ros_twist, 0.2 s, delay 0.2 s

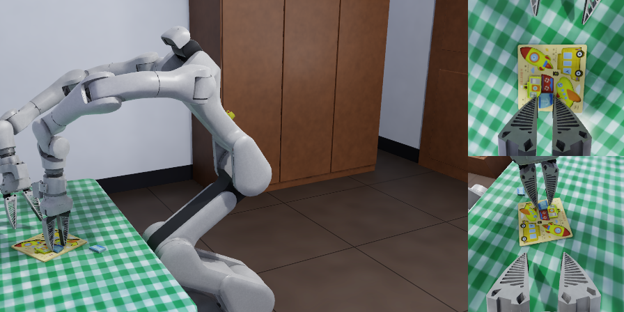R 546 -137 45, -13 40 -91, 95 32 1, 88. L 475 45 25, 6 2 -100, -86 -50 -6, 40. Base. Camera 655 1750 839, -42 -86 -30, -90 44 0

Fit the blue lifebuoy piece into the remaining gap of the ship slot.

right_twist: {linear: {x: 0.000, y: 0.000, z: 0.000}, angular: {x: 0.00, y: 0.00, z: 0.00}}
right_gripper: {position: 0.089}
left_twist: {linear: {x: -0.010, y: 0.000, z: 0.048}, angular: {x: 0.00, y: 0.00, z: 0.00}}
left_gripper: {position: 0.041}
cmd_vel: {linear: {x: 0.000, y: 0.000}, angular: {z: 0.00}}
